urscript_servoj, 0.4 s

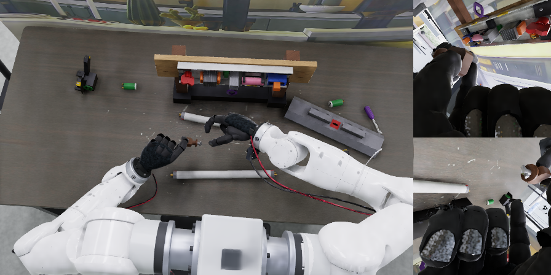R joints -44 -39 9 -114 10 12 -2, 345 51 194, -41 88 -25, -89 -32 34, 33, tips -1 -134 204, 2 -173 197, 2 -128 109, 15 -127 98, 24 -125 89. L joints 100 -42 -52 -89 80 8 76, 329 129 173, 42 -82 -40, 43 -21 88, 9, tips -5 151 185, -1 160 180, -18 123 105, -6 123 92, 0 126 80. Camera -41 48 1253, 34 1 -94, 7 -100 1
servoj([-0.7687, -0.6776, 0.1619, -1.9847, 0.1832, 0.2175, -0.0317]) # right
rq_move(164) # right
set_thumb([-0.001, -0.134, 0.204]) # right
set_index([0.002, -0.173, 0.197]) # right
set_middle([0.002, -0.128, 0.109]) # right
set_ring([0.015, -0.127, 0.098]) # right
set_little([0.024, -0.125, 0.089]) # right
servoj([1.7367, -0.7255, -0.9113, -1.5612, 1.3935, 0.1410, 1.3188]) # left
rq_move(229) # left
set_thumb([-0.005, 0.151, 0.185]) # left
set_index([-0.001, 0.160, 0.180]) # left
set_middle([-0.018, 0.123, 0.105]) # left
set_ring([-0.006, 0.123, 0.092]) # left
set_little([0.000, 0.126, 0.080]) # left

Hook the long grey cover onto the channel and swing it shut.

servoj([-0.6900, -0.5204, 0.1335, -2.1759, 0.0885, 0.3758, 0.0897]) # right
rq_move(169) # right
rq_move(255) # left
set_index([-0.002, 0.161, 0.180]) # left
set_ring([-0.006, 0.123, 0.093]) # left
